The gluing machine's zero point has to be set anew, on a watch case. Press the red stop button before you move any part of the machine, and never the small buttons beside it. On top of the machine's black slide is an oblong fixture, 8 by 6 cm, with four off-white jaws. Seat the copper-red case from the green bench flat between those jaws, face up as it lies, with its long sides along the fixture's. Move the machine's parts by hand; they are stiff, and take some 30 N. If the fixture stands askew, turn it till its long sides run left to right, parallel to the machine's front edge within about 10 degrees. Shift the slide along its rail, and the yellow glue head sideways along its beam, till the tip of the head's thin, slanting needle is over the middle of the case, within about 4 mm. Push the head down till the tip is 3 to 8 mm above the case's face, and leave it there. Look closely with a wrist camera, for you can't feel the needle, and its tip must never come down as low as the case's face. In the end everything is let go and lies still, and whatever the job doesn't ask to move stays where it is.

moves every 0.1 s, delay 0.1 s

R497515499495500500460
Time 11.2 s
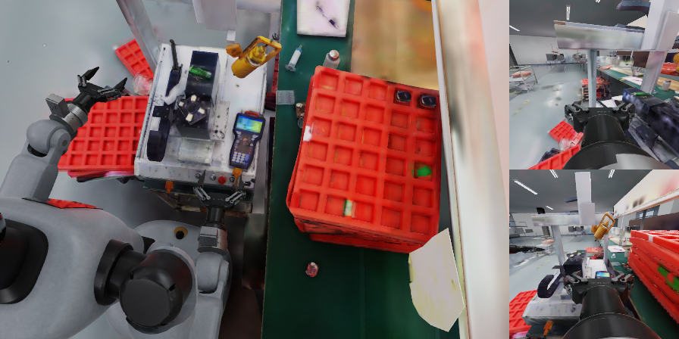C575 R480735309510524597599505489103e466684157 L391736395538528588592495462102e332729243

R495530497491500501460
R494535497490501501460e518509505
R494536497489501501460e521510506
R490536498489499502460
R492534498489500501460
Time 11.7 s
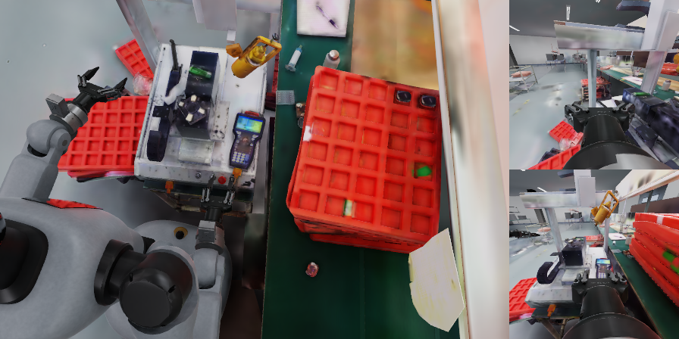C575 R477750308510541591599504487040e470688159 L391736395538528588592495462102e332729243

R493535498489500501468
R493535498490500501482e509517511
R494535498490501501500e511517512
R493536498489500501500
R493535499489500501500
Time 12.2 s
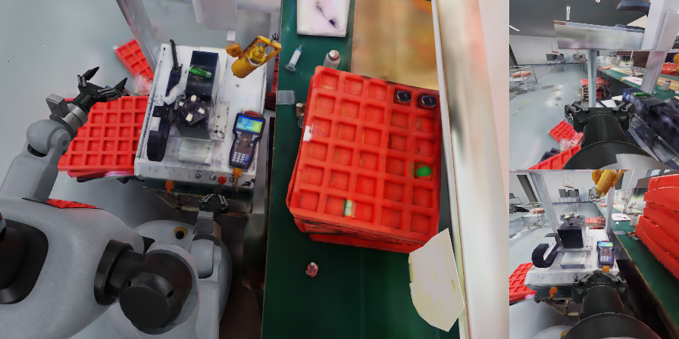C575 R474768306510558581599503486000e473696164 L391736395538528588592495462102e332729243

R494534500489500501500
R496531507493500501500e508522518
R499525513e511520518
R500517509
R501513508
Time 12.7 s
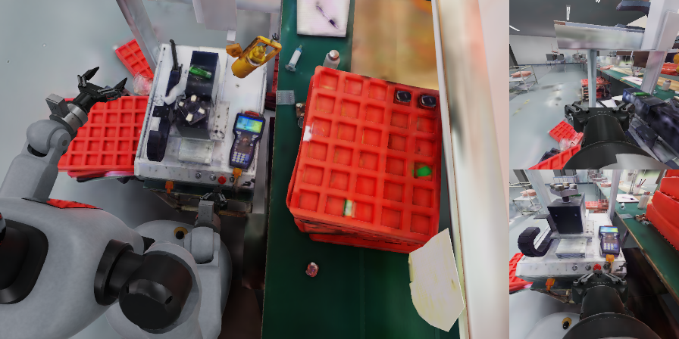C575 R472783309509568573599502485000e475706172 L391736395538528588592495462102e332729243

R501512510
R501511510e511510512
R499507506e513506508
R501505504
R500506504
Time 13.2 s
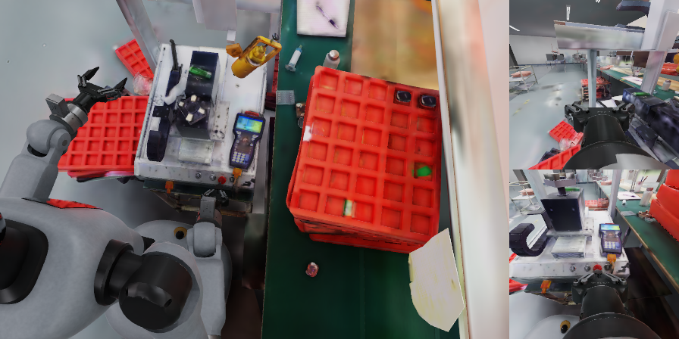C575 R473788313509568573599502485000e478709176 L391736395538528588592495462102e332729243

R500507504
R500507504
R499504503e508503505
R499504503e509503506
R500506504
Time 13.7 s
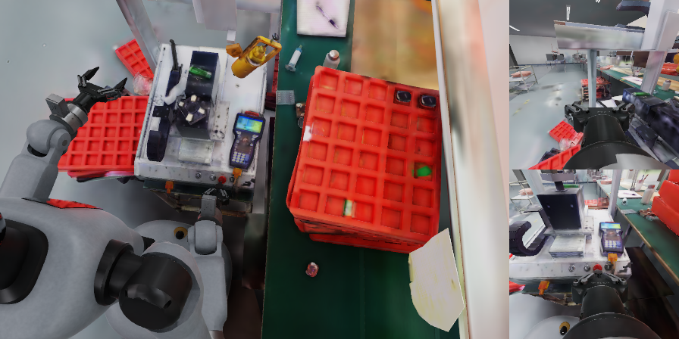C575 R473790314509568573599503485000e479711178 L391736395538528588592495462102e332729243

R500506504
R500505504
R500505504
R500505503
R500505503
R500505504
R500505504
R500505504
R500505504
R500505504
R500505504
R500505504
R500505504
R500505504
R500492495499500501540
R499480487499500501540
R505471471501501500540
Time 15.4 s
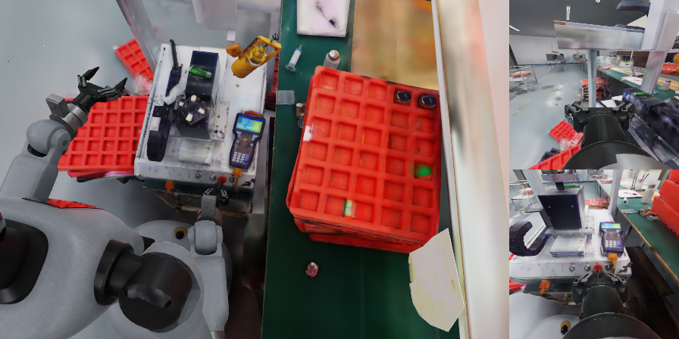C575 R473787312509569572599503485028e481707175 L391736395538528588592495462102e332729243

R510472460501503499532
R512480458500503499519
R510484464501502500510
R511487466501502500500
R507492476
